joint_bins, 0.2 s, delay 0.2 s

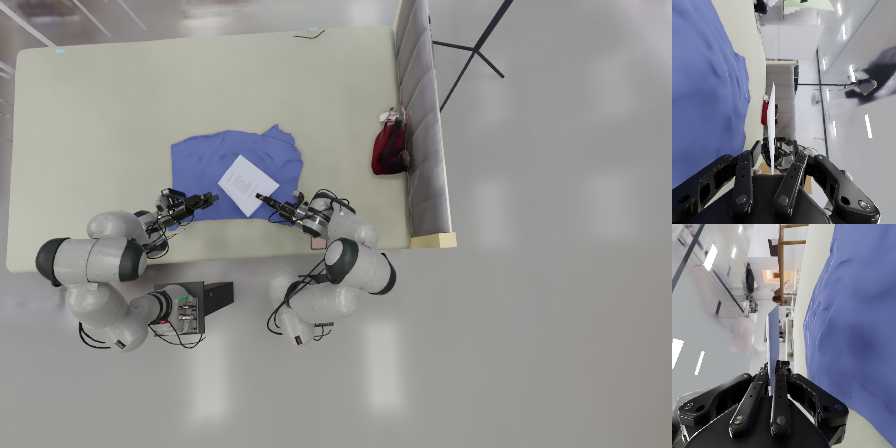R joints -74 44 51 -152 90 121 -92, 434 -143 158, 51 86 2, 0 2 -100, 9. L joints -49 35 45 -151 -124 69 74, 442 47 180, 35 -93 5, -1 4 100, 55. Camera 183 -469 1315, 10 0 -100, -6 -100 -1

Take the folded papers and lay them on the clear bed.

128 129 128 128 128 128 128 1 123 128 125 132 121 136 127 157
